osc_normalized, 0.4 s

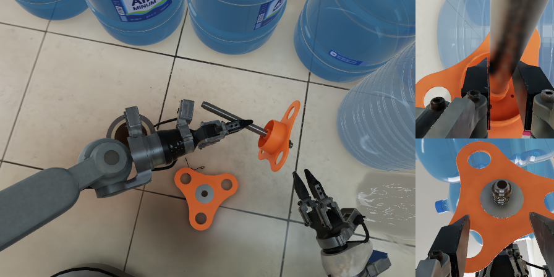R 406 -144 184, 68 73 5, -12 17 -98, 45. L 459 5 197, 66 -72 -19, 9 -18 98, 16. Camera 290 28 772, 18 7 -98, 41 -91 1

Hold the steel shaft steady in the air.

[0.051, 0.050, -0.003, 0.000, 0.000, 0.000, 0.12, -0.004, 0.000, 0.002, 0.000, 0.000, 0.000, 0.99]
